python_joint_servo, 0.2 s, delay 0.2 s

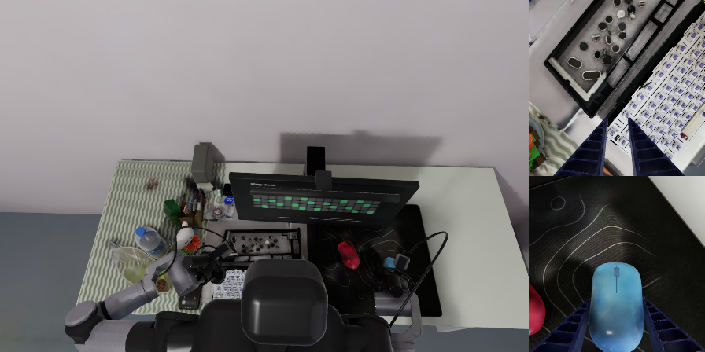R joints 24 -28 -11 -126 -17 59 -63, 280 -439 50, 59 -26 -76, -40 -92 0, 60. L joints -7 68 -30 -137 46 61 81, 273 178 86, 31 -35 -88, -76 -65 -1, 27. Camera -29 -7 1339, 48 3 -88, 3 -100 -2
right.servo_j([0.420, -0.486, -0.195, -2.200, -0.293, 1.033, -1.093])
right.gripper.move(0.060)
left.servo_j([-0.125, 1.184, -0.521, -2.391, 0.807, 1.058, 1.421])
left.gripper.move(0.027)

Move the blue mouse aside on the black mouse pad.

right.servo_j([0.786, -0.693, -0.118, -2.251, -0.551, 0.607, -1.393])
right.gripper.move(0.040)
